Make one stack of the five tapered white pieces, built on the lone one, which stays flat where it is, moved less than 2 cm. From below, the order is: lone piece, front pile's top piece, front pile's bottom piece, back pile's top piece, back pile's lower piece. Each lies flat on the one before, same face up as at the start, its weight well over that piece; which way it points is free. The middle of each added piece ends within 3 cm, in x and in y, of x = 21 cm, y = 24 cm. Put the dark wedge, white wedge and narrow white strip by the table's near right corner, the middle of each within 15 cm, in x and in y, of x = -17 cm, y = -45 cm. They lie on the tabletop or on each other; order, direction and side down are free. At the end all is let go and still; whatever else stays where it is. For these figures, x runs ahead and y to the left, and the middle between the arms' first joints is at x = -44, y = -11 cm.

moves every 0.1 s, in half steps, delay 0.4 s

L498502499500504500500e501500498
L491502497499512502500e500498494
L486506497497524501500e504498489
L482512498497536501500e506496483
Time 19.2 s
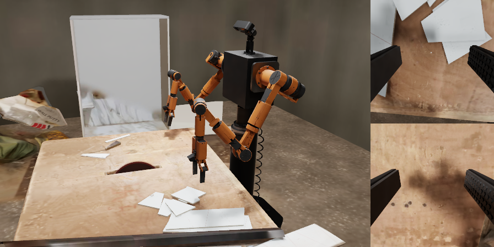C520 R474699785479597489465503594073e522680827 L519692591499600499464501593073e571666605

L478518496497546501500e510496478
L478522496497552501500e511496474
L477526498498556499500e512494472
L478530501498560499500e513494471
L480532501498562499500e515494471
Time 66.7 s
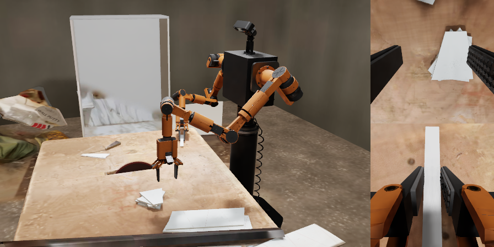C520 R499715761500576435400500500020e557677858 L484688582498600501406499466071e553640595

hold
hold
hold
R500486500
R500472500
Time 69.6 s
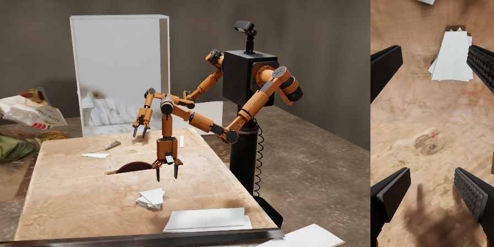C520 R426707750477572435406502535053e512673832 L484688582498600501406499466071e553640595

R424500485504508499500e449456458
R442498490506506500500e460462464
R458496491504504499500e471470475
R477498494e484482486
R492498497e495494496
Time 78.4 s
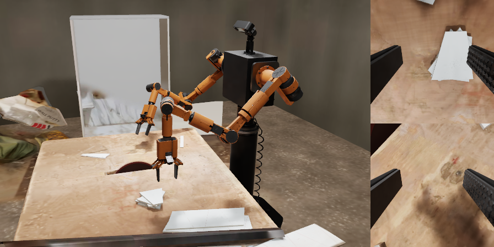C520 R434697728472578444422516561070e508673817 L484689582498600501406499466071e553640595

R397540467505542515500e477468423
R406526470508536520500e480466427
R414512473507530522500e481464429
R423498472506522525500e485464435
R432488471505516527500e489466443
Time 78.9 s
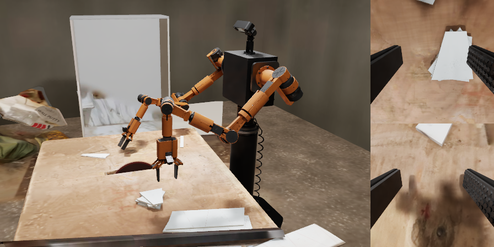C520 R404714718449579467461513591070e501667798 L484689582498600501406499466071e553640595

R442482473504512525500e491468448
R454476475503506522500e494472457
R465476479502502518500e497478467
R476482485502502513500e498482476
R487490489501502509500e497488484
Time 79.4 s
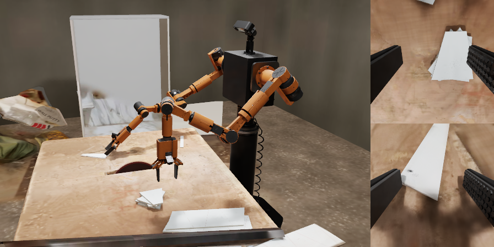C520 R385716713429568484482504598070e497659783 L484689582498600501406499466071e553640595

R494496494e498494493
hold
hold
hold
hold
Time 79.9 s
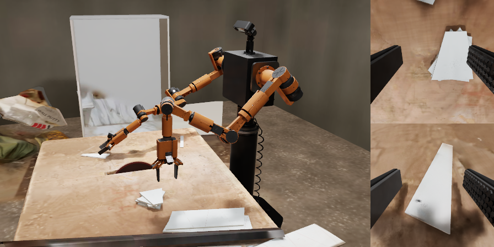C520 R376712708419557488485500599070e496654775 L484689582498600501406499466071e553640595

R500510500
R500524500
R499528497
R499522497500498500500
R499520497
R500524500
R504510499500500500492
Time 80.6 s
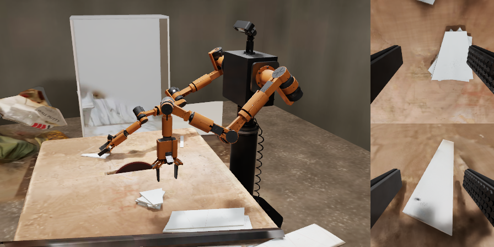C520 R376715708419557488486500599070e496653774 L484689582498600501406499466071e553640595

R508498501500500500491
R510496502500500500483
R508496503501500498489
R504498501501500498474
R502500501500500500479e510508495
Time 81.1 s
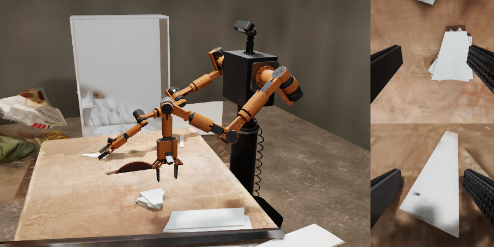C520 R376718707419557487484500599066e497652772 L484689582498600501406499466071e553640595

R502486501500500500480e511510500
R502474501500500500480
R522446516500500500480
R542420532
R549420546
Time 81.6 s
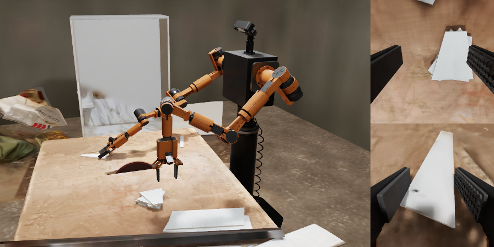C520 R377717708419557488485500599053e498654773 L484689582498600501406499466071e553640595

R548420543
R547418540
R547416540
R527452525
R508488507e509506499
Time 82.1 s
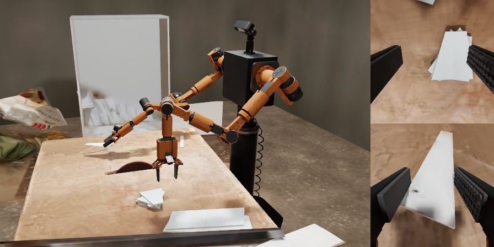C520 R386699713419557487484500599053e501663783 L484689582498600501406499466071e553640595

R500502500e508504495
hold
hold
hold
hold
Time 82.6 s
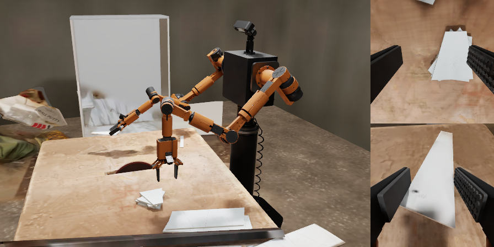C520 R393686720419557488485500599052e503666789 L484689582498600501406499466071e553640595

R500486500
R500472500
R522444516
R541420534
R546414538
R545414540
R548412539
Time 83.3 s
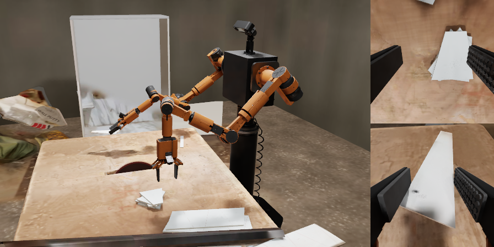C520 R394682720419557488485499599052e502666788 L484689582498600501406499466071e553640595

R548412539
R526450522
R506486506
hold
hold
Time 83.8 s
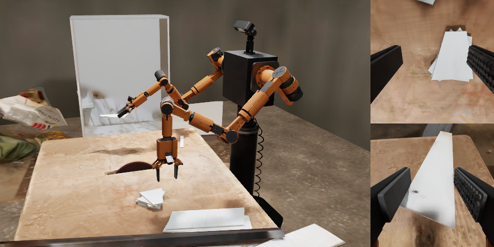C520 R406660730419558487484500599052e500664790 L484689582498600501406499466071e553640595

hold
R503508499501498498490e504504501
R512528496500494494490e513514505
R525552494500488489490e528526512
R541576493501480485490e542538519
R555592496500474481490e555548524
R566604499497472478490e568554529
